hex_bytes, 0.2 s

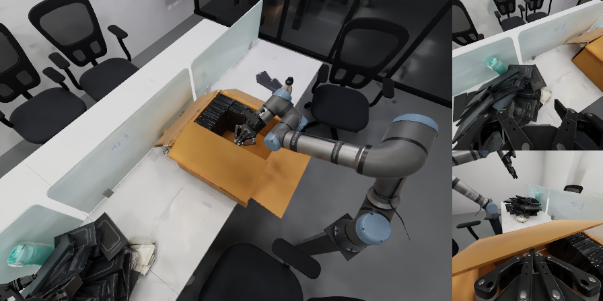R 37 816 491, -69 49 -54, -61 1 79, 0. L -458 684 -37, -23 88 42, 87 0 49, 88. Camera 1107, 0 87 50, 100 0 0

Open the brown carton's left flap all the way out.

8987E580D800836800FEE800800800800800800000
